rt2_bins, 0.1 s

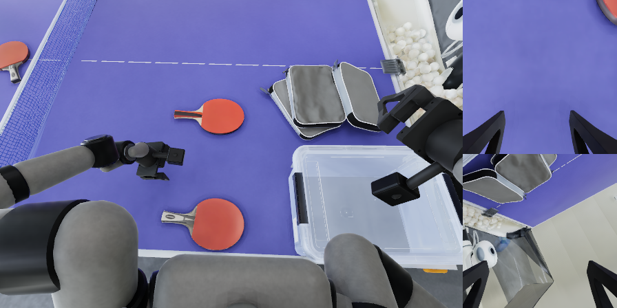R 273 -251 452, 79 0 -62, 31 87 40, 89. L 316 227 67, -1 -33 -94, -100 6 -1, 58. Camera 49 12 775, 42 2 -91, 4 -100 0

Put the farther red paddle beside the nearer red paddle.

0 128 128 128 128 128 128 2 134 127 128 132 129 128 90
